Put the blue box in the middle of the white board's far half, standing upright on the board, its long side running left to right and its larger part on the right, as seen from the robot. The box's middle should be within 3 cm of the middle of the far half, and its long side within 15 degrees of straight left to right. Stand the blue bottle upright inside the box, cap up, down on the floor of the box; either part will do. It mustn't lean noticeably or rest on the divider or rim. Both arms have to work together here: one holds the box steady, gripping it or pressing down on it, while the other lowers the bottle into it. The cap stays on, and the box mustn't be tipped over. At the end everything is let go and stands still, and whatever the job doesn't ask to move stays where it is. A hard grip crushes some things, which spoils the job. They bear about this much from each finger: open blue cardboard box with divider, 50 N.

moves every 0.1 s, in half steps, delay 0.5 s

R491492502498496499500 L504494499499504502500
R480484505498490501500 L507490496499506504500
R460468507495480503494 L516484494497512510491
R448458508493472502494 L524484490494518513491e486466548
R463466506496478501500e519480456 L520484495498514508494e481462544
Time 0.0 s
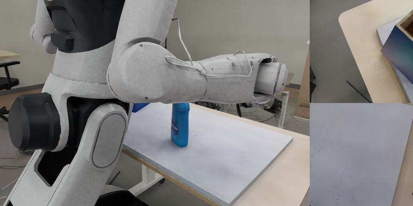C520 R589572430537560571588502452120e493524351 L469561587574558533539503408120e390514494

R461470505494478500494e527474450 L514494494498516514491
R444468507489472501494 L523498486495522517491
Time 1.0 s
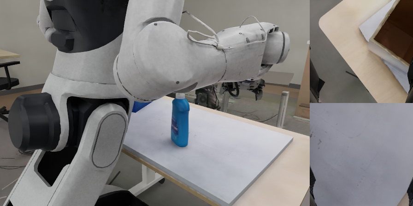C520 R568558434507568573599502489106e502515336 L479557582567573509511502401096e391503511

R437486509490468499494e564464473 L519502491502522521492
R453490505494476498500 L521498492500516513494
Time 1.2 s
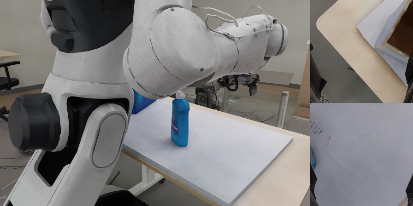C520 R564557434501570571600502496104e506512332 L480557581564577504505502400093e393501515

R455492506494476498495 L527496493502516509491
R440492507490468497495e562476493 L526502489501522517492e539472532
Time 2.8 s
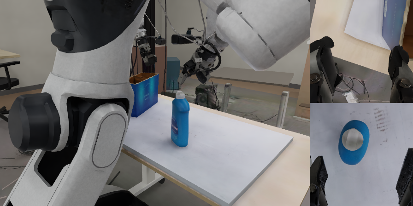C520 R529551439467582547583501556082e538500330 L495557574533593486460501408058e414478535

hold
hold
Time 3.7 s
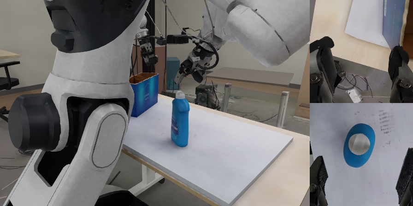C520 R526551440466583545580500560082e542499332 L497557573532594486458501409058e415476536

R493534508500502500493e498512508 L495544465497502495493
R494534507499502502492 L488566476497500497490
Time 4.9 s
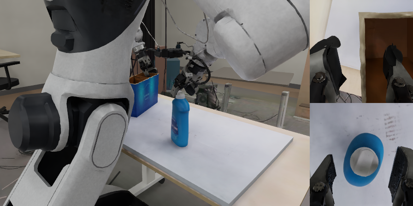C520 R521562443465582546580501560063e539505334 L496574558540590482457501410045e410481533

R500500500500500500468
R500500500500500500468
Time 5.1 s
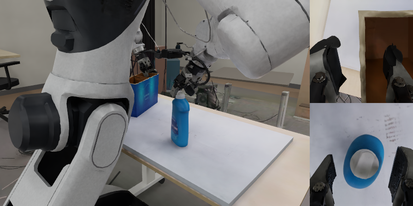C520 R522563443466582545580501560050e540504334 L496575558540590481457500410032e411481533

hold
R500494500 L500496500
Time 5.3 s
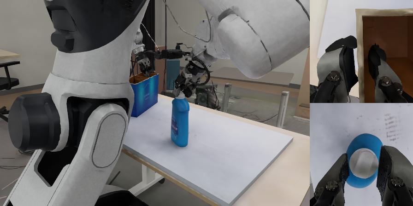C520 R522563443466582545580501560032e540504334 L496575558540590482457500410007e411480534

R500488500 L500492500
R499472502 L502484501
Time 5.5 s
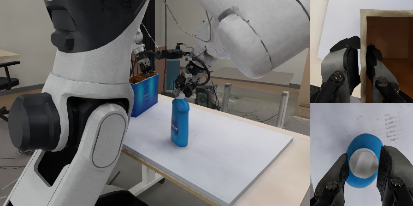C520 R522563443466582545580501560032e540504334 L496575558539590482457500410003e411480534

R501458504 L502480501
R501464504 L502482501
R501474502 L502486501
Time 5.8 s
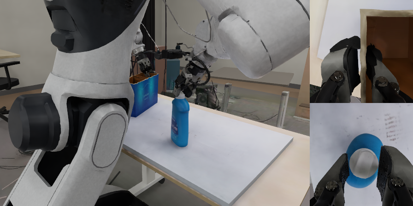C520 R522563443465583545580501560032e540504334 L496575558539590482458500409003e411480534

R499486502 L502492501
R501492502 L502496501e503488505
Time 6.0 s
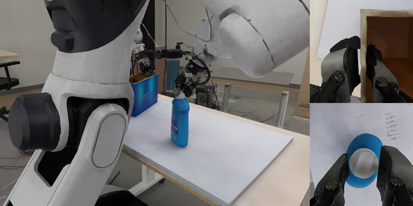C520 R522561442465583544580502560032e541503334 L496574558539590482458500409003e410479534

R499496502 Le503488505
hold
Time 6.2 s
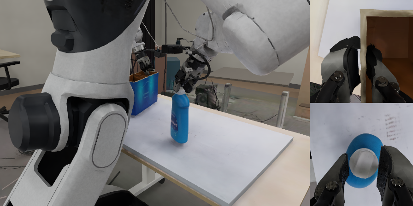C520 R522558443465583544580501560032e542503334 L496572558539590482458500409003e410479534

hold
hold
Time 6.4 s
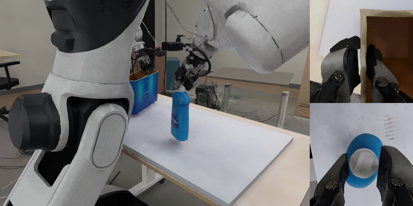C520 R522556442466583544580501560032e542502334 L496572558539590482458500409003e410478534

hold
hold
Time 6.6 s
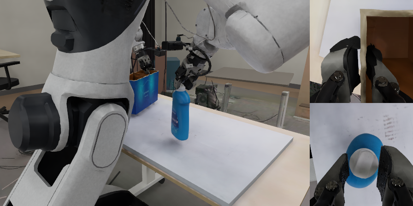C520 R522556442466583544580501560032e542502334 L496572558539590482457500409003e410477534

hold
R505492506 L504500493500496500497
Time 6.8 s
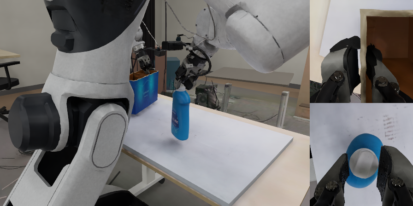C520 R522556442466583545580501560032e543502334 L496571558540590482458500409003e410477535

R508482509 L510498488500490500497
R519462520 L519500472500478500497
R528446527 L524502461500470500497
R523462521 L516500467498484499497
R523462521 L515500471498484499497
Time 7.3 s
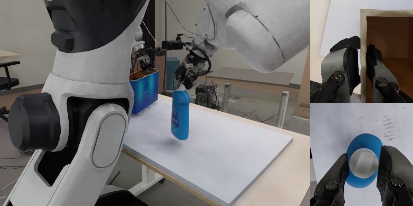C520 R522555443465583545580501560032e543502335 L496571558540590483459500409003e410477535

R524450524 L519500472500472500497
R530448527e549478531 L521500462500478500497
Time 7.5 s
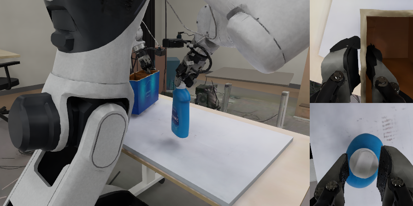C520 R523553444465582544580502560032e544502336 L498571557541590485464501407003e409477534

R531448530e553470532 L521500462500478500497
R533446528 L523500465501474498497
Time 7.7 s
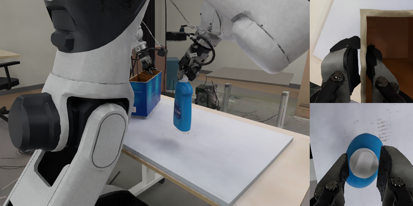C520 R525548446465582545580502560032e547503339 L500571554542590489473500404003e408477534

R531450528 L524500461499478498497
R531448530e540476535 L522502461498478499497
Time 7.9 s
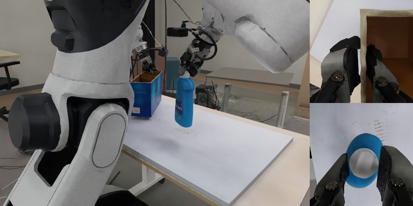C520 R527543448465583544580502560032e551502342 L502571551543590494485501401003e407478534

R531444530e545466538 L526500462498474499497
R534450527 L524500461498478499497
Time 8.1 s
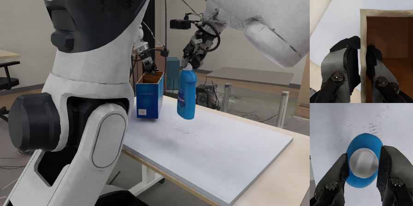C520 R529537451464582544580502560032e555501345 L503572549543590499494501400003e407478533

R532450532 L524500461498478499497
R530446540501498498490e535478552 L526500462498472499497
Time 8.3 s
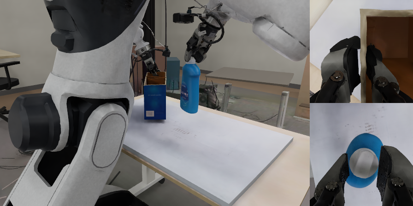C520 R533532454465583545580501560032e559499349 L505572545543590502503501400003e407480533

R529452537e535468544 L526500462499478498497
R531464544501494498490 L526500462499478498497e520532487
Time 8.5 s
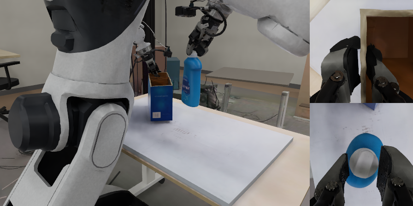C520 R535526456464582544580502560032e563497353 L507572543543590507513501401003e408481533

R529470556500488500490 L526500462500472500497
R523474557502490501490e523480563 L524500461498478499497
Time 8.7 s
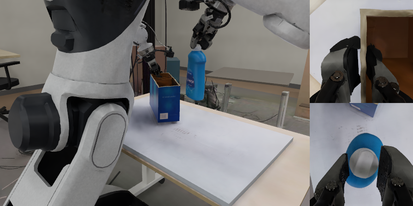C520 R537523458465583544580501560032e565495356 L508572540542590510520501402003e409482532

R522486561502488501490e520474560 L524500461499480498497
R521496562501484498490 L522500467501474498497
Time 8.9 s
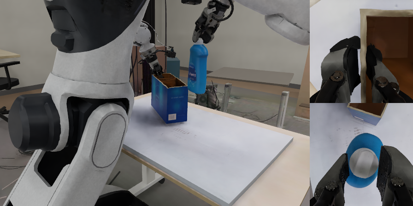C520 R539518462465583544579501561032e568494361 L511572537541590514530501405003e411485532

R520500560500486500490 L526498462499478498497
R511498534500492500490e512472531 L517498476498490499497
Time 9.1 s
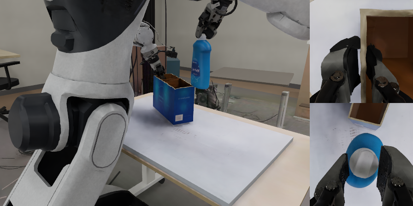C520 R542515466464583543577501563032e571492366 L512572535539590518539501408003e413487531

R509500528498494499490e512468522 L516498482500490500497
R513502529498492499490 L515500484500484500497e516530480
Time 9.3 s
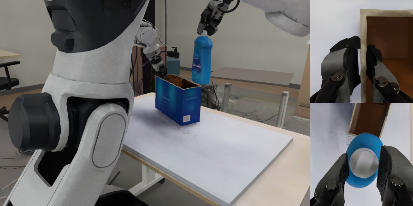C520 R545512473461582541573500568032e573490375 L514572531537590522549501413003e417491529

R512502531500492500490 L516500480501488498497e515532477
R507502525500494500490e509474519 L510502480498488499497
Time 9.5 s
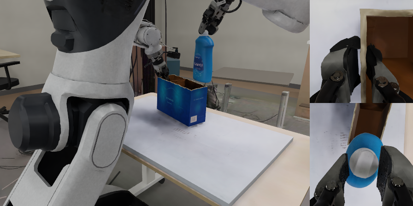C520 R546512480459582539569500572032e574489380 L516572527535590526557501418003e419493528

R506500521500496500490e511466512 L508500486498490499497
R510500515501496498490 L512498489501494498497
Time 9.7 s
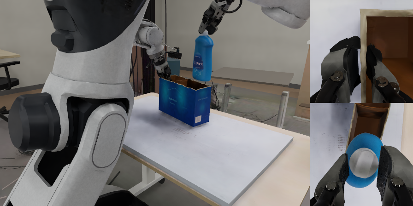C520 R547512481458582538568501573032e575487383 L517572526535590526559501419003e421495527

R510500509 L505502491
R504502509 L503504488498494499497
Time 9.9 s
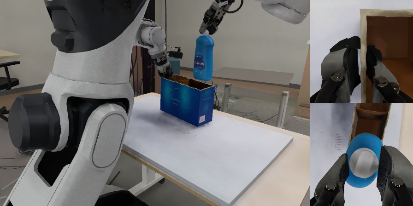C520 R548513485457583537565500576032e576484386 L519572524533590529564501423003e423497525

R505502512500498500490e508464507 L507500492498492499497
R506500514500496500490e510456509 L508502486496492499497
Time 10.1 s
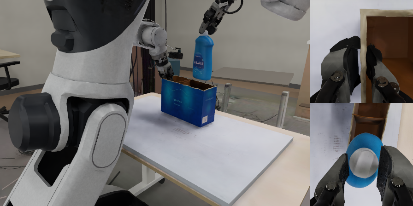C520 R548513487456582536564501577032e576482388 L520572523532590530566501425003e424500523

R514500510 L507502490498494499497
R508500507 L504500493
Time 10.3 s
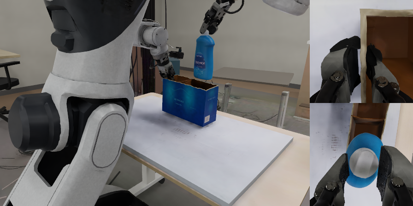C520 R549513488456582536563500578032e577481389 L520572522532590530567501426003e424503521

L503500497e500512487
Le500508492
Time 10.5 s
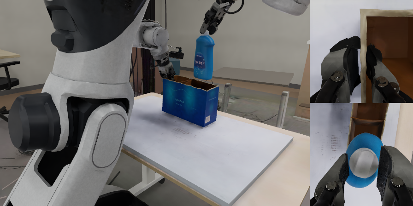C520 R548513490455582536562500578032e577479390 L520572522531590531569501428003e424506518

L503500497
hold
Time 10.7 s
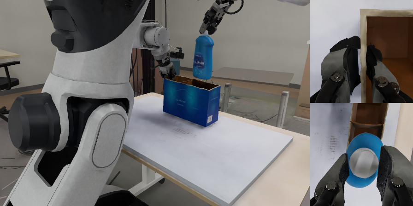C520 R549513490456582535562500579032e578476390 L521572521530590532571501430003e424508516

hold
hold
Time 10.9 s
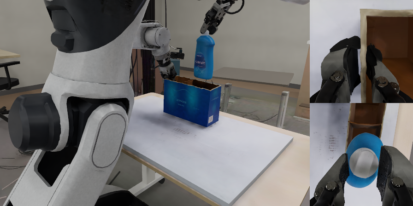C520 R549513491455582535562500579032e578476390 L521572521530590532571501430003e424509514

hold
hold
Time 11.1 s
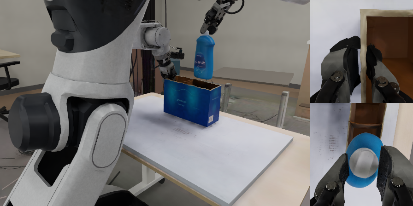C520 R549513491455582535562500579032e578476390 L521572520530590531571500430003e424510514

hold
hold
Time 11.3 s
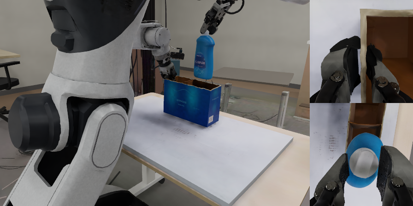C520 R549513491455582535562500579032e578476390 L521572520530590531571500430003e424510514

hold
R500504500 L498508499
R500510500 L498514499
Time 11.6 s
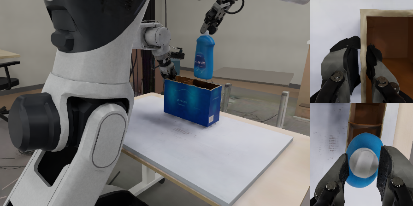C520 R549513491455582535562500579032e578476391 L521572520530590531571500430003e425510514

R499522498 L498518499
R495530494e505488491 L501518498e495526465
R495550494e503496488 L501510498e495528461
R500568492 L497508495
R498548491 L497504497
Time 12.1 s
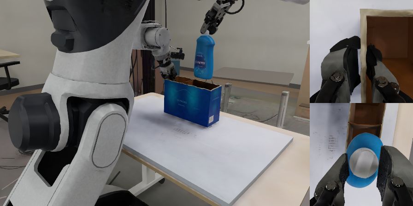C520 R549513491456582535562500579032e578476391 L521573521530590531571500430003e424510513

R498550493
R501560498 Le497516474
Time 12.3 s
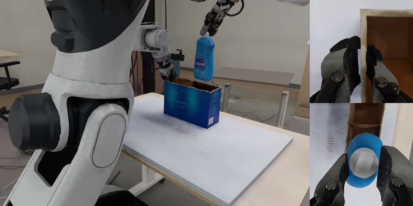C520 R549516491455582535562500579032e578476390 L522575521531589532571501429003e424512511

R499570496 Le496520470
R495570496 L497504497
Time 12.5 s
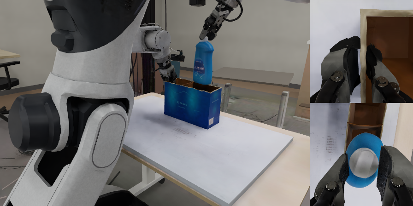C520 R549520491456582536562499579032e578476389 L521575521531590532571500430003e424514508

R496572499
R497568497
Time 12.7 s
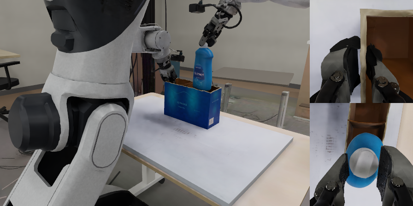C520 R549526491456582536562499579032e577479388 L521575520531590531571500430003e424515507

R497566497 Le500516473
R496560499 Le499518468
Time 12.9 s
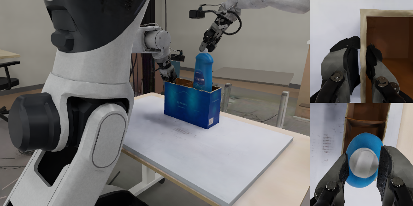C520 R549534490456583535562499579032e576482388 L521575521531590532571500430003e423516505

R496552499
R496540499e498504508
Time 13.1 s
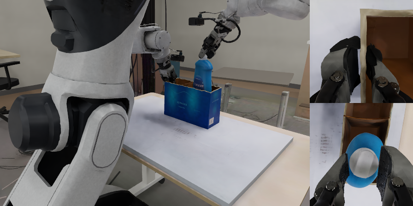C520 R549541490456583535562499579032e575485388 L521575520531590531571500430003e423517505

R498524499e502494507
R503522497 Le501512475
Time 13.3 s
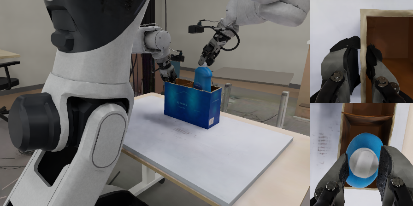C520 R549546490456583535562499579032e574488388 L521575521531590532571500430003e423517504

R504520499 Le501514473
R501522498
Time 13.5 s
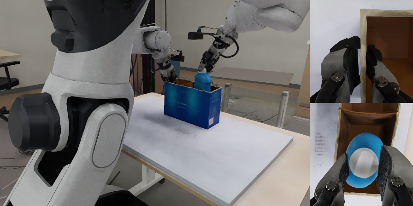C520 R549553490456583535562500579032e573491388 L521575520531590531571500430003e423518501

R496518499
R498516499e504488507
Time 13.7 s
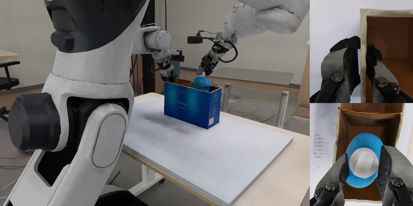C520 R548556490455582535561500579032e573491388 L521575520531590531571500430003e423519501

R498514499e508484509
R503514497 Le503510476
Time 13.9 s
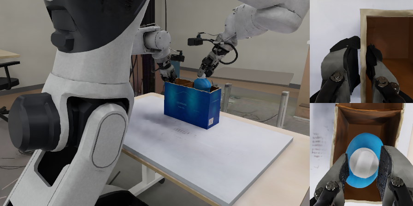C520 R549557490456583535562500579032e573491389 L521575520531590531571500430003e423520499

R504514499 Le503512476
R501510498
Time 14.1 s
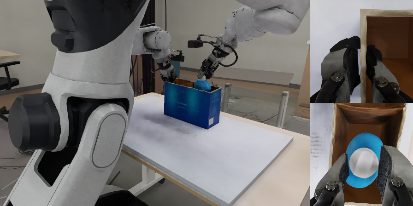C520 R549559490456583535562500579032e573491389 L521575520531590531571500430003e423520499

R498506499
Re505488506
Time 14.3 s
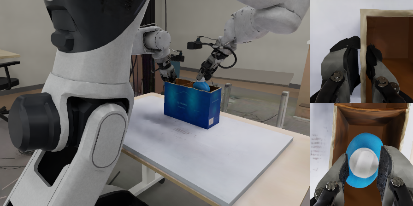C520 R548561490455582535561500579032e573490389 L521575520531590531571500430003e423520498

Re505488506
hold
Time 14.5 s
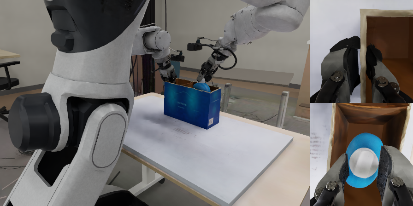C520 R549562490455582535562500579032e573490390 L521575521531590531571500430003e423521496

R501502496
hold
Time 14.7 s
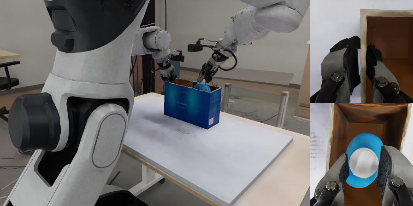C520 R549562490456582535562500579032e573490390 L521575520531590531571500430003e423521496

hold
hold
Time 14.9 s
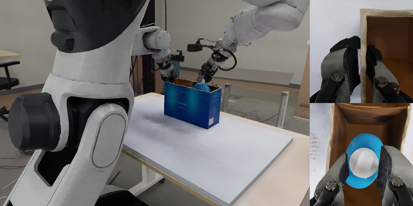C520 R548562490455582535561500579032e573489390 L521575520531590531571500430003e423521495

hold
R501500498498498499530 L500500500500500500531
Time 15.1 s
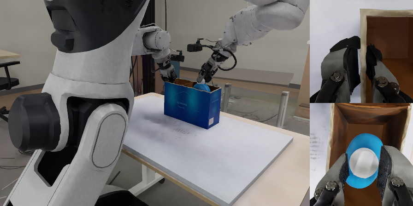C520 R548562490455582535562500579032e574489390 L521575520531590531571500430003e423521495

R500500500498498499530 L500500500500500500531
R499500502500500500526 L502498501500500500523
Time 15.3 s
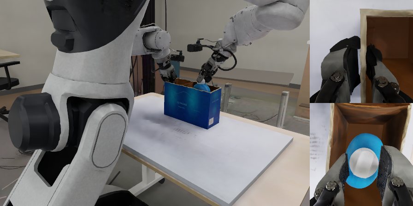C520 R549562490455582535562500579032e574489390 L521575520531590531571500430003e423521495

R499500502500500500508 L504496501502500499506
L504496501
